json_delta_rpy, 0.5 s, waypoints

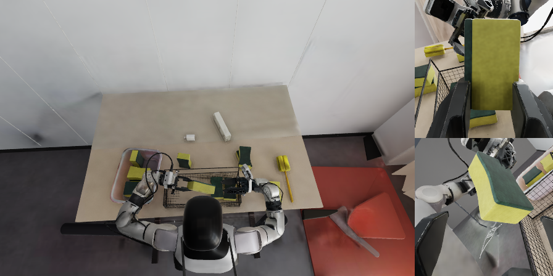R 218 -67 194, -11 99 11, 67 16 -72, 79. L 215 72 201, -12 -98 -14, -97 14 -19, 27. Camera -82 -21 1110, 50 3 -86, 3 -100 -2

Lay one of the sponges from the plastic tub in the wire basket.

{"right": {"position": {"x": -12.6, "y": 13.7, "z": 1.7}, "rotation": {"roll": 3.4, "pitch": 7.7, "yaw": 10.0}, "grip": 1.00}, "left": {"position": {"x": -23.9, "y": -32.5, "z": -9.8}, "rotation": {"roll": -3.7, "pitch": -7.7, "yaw": -9.5}, "grip": 0.11}}
